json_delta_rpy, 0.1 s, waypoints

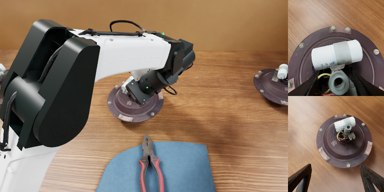R 412 -493 169, 45 40 -79, 65 -76 -1, 72. L 420 43 87, 43 44 -79, 74 -67 2, 39. Camera 1 -1 531, 67 3 -74, 3 -100 -1

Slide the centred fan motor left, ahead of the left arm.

{"right": {"position": {"x": 0.0, "y": 0.3, "z": -0.5}, "rotation": {"roll": -0.1, "pitch": -0.2, "yaw": -0.3}}, "left": {"position": {"x": -2.6, "y": 57.1, "z": 51.1}, "rotation": {"roll": 2.8, "pitch": -6.9, "yaw": 0.5}, "grip": 0.00}}
